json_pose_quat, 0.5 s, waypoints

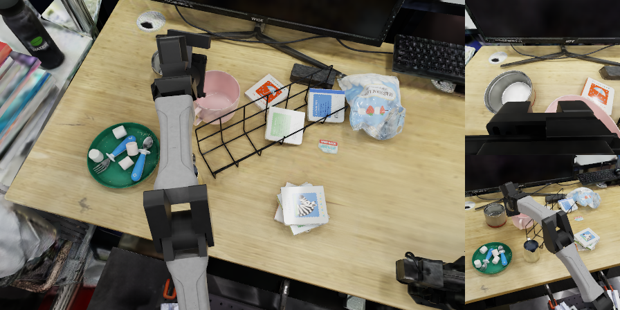R 614 215 78, 77 5 -64, 5 -100 -2, 10. Camera 151 -7 753, 40 11 -91, 26 -97 0
{"arm": {"position": [0.614, 0.215, 0.078], "rotation": [0.018, -0.905, -0.021, -0.424], "gripper": 0.010}}

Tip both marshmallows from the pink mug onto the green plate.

{"arm": {"position": [0.619, 0.208, 0.075], "rotation": [0.007, -0.900, -0.021, -0.435], "gripper": 0.000}}
